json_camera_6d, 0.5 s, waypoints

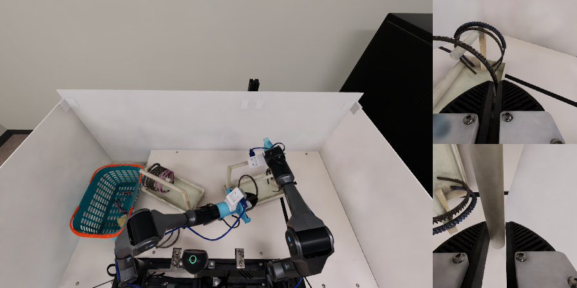R 255 58 838, 25 6 97, -27 -95 13, 17. L 170 247 807, 87 -12 47, 43 63 -65, 3. Camera 923, 1 -64 -77
{"right": {"position": [0.255, 0.058, 0.838], "rotation": [-0.930, 0.296, 0.218, -0.273, -0.953, 0.130], "gripper": 0.017}, "left": {"position": [0.170, 0.247, 0.807], "rotation": [0.216, -0.768, -0.603, 0.434, 0.628, -0.646], "gripper": 0.003}}

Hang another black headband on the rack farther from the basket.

{"right": {"position": [0.255, 0.058, 0.838], "rotation": [-0.930, 0.298, 0.217, -0.274, -0.952, 0.133], "gripper": 0.000}, "left": {"position": [0.180, 0.242, 0.826], "rotation": [0.005, -0.779, -0.627, 0.414, 0.572, -0.708], "gripper": 0.000}}
